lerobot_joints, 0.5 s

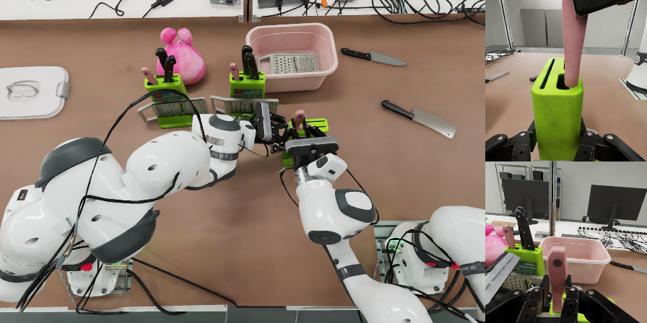R joints -12 -78 94 -157 21 170 67, 329 -131 272, 95 5 -31, 7 -100 6, 23. L joints 89 -41 -143 -114 -142 126 140, 350 -142 136, 7 -94 -34, -100 -7 -1, 49. Camera -45 29 1035, 32 1 -95, -1 -100 -1
{"right_j1.pos": -11.8, "right_j2.pos": -78.3, "right_j3.pos": 94.3, "right_j4.pos": -157.1, "right_j5.pos": 20.7, "right_j6.pos": 170.2, "right_j7.pos": 67.3, "right_grip.pos": 28, "left_j1.pos": 89.4, "left_j2.pos": -40.9, "left_j3.pos": -143.2, "left_j4.pos": -113.9, "left_j5.pos": -141.8, "left_j6.pos": 126.3, "left_j7.pos": 139.9, "left_grip.pos": 58}

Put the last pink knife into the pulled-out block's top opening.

{"right_j1.pos": -13.0, "right_j2.pos": -81.3, "right_j3.pos": 97.3, "right_j4.pos": -157.0, "right_j5.pos": 22.1, "right_j6.pos": 171.2, "right_j7.pos": 70.6, "right_grip.pos": 0, "left_j1.pos": 89.4, "left_j2.pos": -40.9, "left_j3.pos": -143.2, "left_j4.pos": -113.9, "left_j5.pos": -141.8, "left_j6.pos": 126.3, "left_j7.pos": 139.9, "left_grip.pos": 11}
